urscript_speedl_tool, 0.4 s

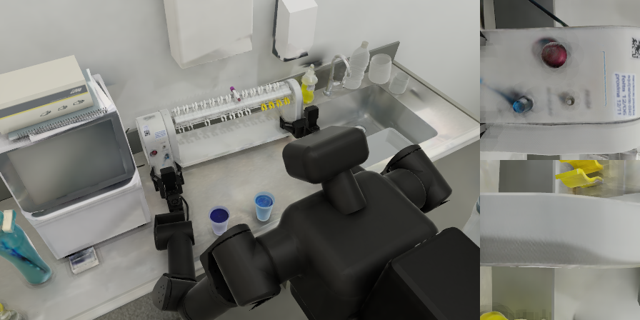R 207 1016 1207, -40 8 92, 92 0 40, 94. L -272 1024 922, -32 4 95, 95 0 32, 67. Camera 1100, 0 73 68, 100 0 0

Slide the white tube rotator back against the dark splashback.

speedl(in_tool([0.022, 0.000, 0.040, 0.06, -0.03, 0.00]), a=5) # right
rq_move(33) # right
speedl(in_tool([0.000, 0.000, 0.000, 0.00, 0.00, 0.00]), a=5) # left
rq_move(97) # left
